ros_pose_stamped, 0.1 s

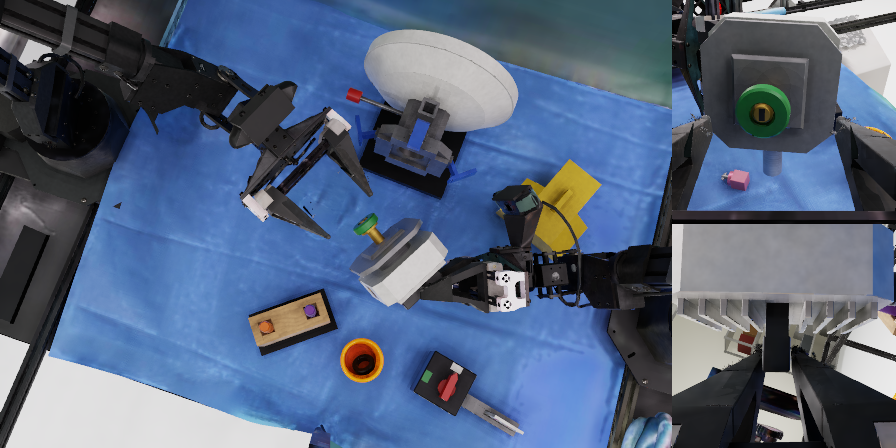R -84 -78 177, -41 89 19, 16 27 -95, 12. L -29 46 217, -42 -90 -14, -91 42 -2, 66. Camera -185 8 911, 19 6 -98, 31 -95 0
right_pose: {position: {x: -0.0839, y: -0.0779, z: 0.1772}, orientation: {x: -0.599, y: -0.218, z: 0.066, w: 0.768}}
right_gripper: {position: 0.0118}
left_pose: {position: {x: -0.0287, y: 0.0462, z: 0.2168}, orientation: {x: 0.399, y: -0.640, z: 0.359, w: 0.550}}
left_gripper: {position: 0.0664}

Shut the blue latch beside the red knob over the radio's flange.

right_pose: {position: {x: -0.0859, y: -0.0786, z: 0.1765}, orientation: {x: -0.601, y: -0.217, z: 0.067, w: 0.767}}
right_gripper: {position: 0.0000}
left_pose: {position: {x: 0.0005, y: 0.0726, z: 0.2161}, orientation: {x: 0.439, y: -0.653, z: 0.331, w: 0.521}}
left_gripper: {position: 0.0665}
